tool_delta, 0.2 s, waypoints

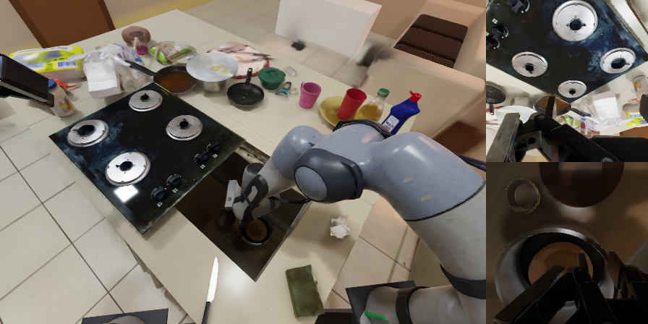R 66 962 388, -4 100 -8, 8 8 99, 28. L -336 229 264, -8 86 51, -99 -2 -11, 88. Camera 1077, 4 81 58, 100 -5 0

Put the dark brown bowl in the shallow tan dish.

R527506505498508527499
